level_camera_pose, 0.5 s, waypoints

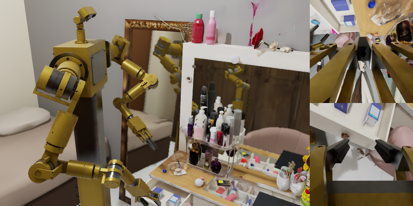R -9 972 1149, 43 84 34, 89 -34 -29, 60. L -3 817 1468, 63 57 -54, 65 0 76, 0. Camera 1104, 0 34 94, 100 0 0
R498743537543584534589466471060 L499704617563557446565500576000

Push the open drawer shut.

R492757545539575554584496446060 L499704617562557446565500576000
